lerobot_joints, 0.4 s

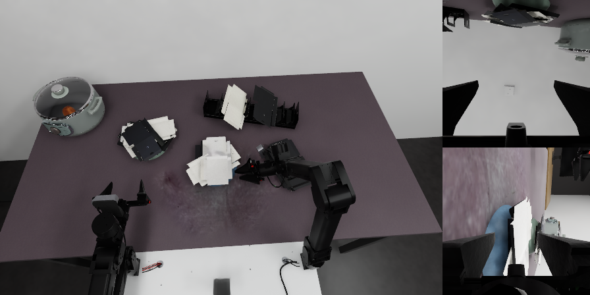R joints 9 107 52 -3 -66 33, 315 -87 71, 0 94 -35, 3 35 94, 59. L joints -2 4 9 -10 -1 -5, 243 319 183, 99 0 -14, -1 100 -9, 106. Camera -97 -3 986, 51 -1 -86, -3 -100 -1
{"right_j1.pos": 9.2, "right_j2.pos": 106.7, "right_j3.pos": 51.8, "right_j4.pos": -3.2, "right_j5.pos": -65.8, "right_j6.pos": 33.0, "right_grip.pos": 56, "left_j1.pos": -1.7, "left_j2.pos": 4.1, "left_j3.pos": 8.6, "left_j4.pos": -10.1, "left_j5.pos": -0.7, "left_j6.pos": -4.8, "left_grip.pos": 100}

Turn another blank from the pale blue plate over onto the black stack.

{"right_j1.pos": 9.8, "right_j2.pos": 108.3, "right_j3.pos": 53.0, "right_j4.pos": -2.5, "right_j5.pos": -65.7, "right_j6.pos": 32.6, "right_grip.pos": 56, "left_j1.pos": -1.7, "left_j2.pos": 4.1, "left_j3.pos": 8.6, "left_j4.pos": -10.1, "left_j5.pos": -0.7, "left_j6.pos": -4.8, "left_grip.pos": 100}
